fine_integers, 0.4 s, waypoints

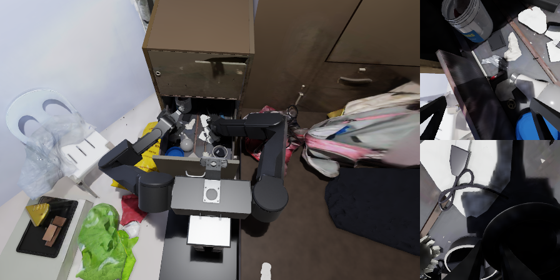R 437 -16 56, -2 0 -100, 65 -76 -1, 21. L 452 233 205, 58 -1 -82, -49 -80 -34, 99. Camera -197 -2 1278, 46 2 -89, 7 -100 1
43722,-1615,5583,-29418,-10775,213,2076,45229,23308,20546,-26830,9006,-8599,9913

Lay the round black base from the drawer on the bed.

44716,-866,8535,-29585,-10842,-134,0,45232,23306,20548,-26829,9006,-8601,9895
